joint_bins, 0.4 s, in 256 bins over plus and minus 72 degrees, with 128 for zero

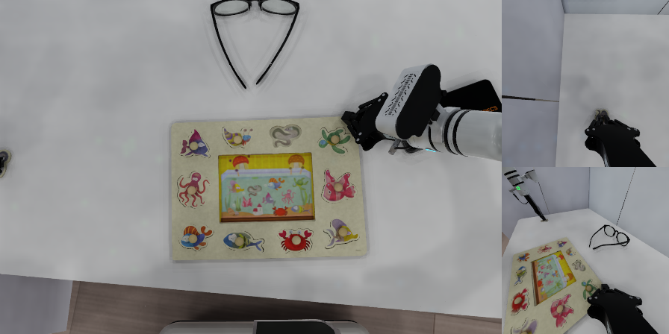R joints 31 105 -105 -46 -96 -48 102, 422 -118 21, 33 57 -75, 87 -50 0, 0. L joints -21 -78 121 54 104 47 -170, 351 447 18, 25 -2 -97, -8 -100 0, 12. Camera 151 2 852, 23 4 -97, 1 -100 -4

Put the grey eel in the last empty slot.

128 128 128 128 128 128 128 0 129 132 129 136 131 130 117 0
